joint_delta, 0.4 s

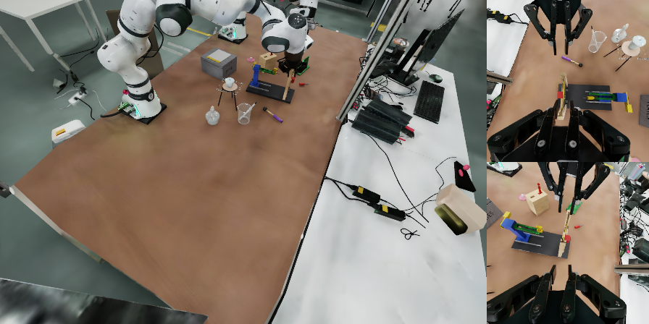R joints 5 39 30 -82 8 131 -87, 647 -91 233, -1 47 -88, 94 30 15, 30. L joints -17 31 -22 -88 -5 133 50, 605 61 254, 7 -37 -93, -99 -17 0, 27. Camera 860 -1147 876, -22 54 -81, 89 46 7

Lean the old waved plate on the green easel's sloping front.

R480551501523551521552499 L489553503561511483515501
